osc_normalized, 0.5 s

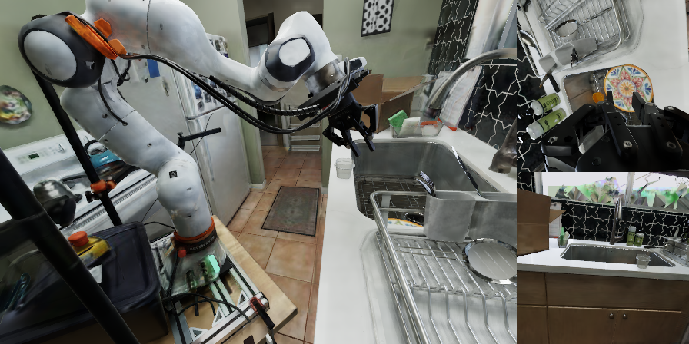R 303 394 206, 46 22 -86, -82 -27 -51, 33. Camera 572 -78 410, -77 46 -44, 56 82 -13

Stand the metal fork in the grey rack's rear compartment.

[0.306, -0.050, 0.011, 0.047, -0.201, 0.092, 0.26]
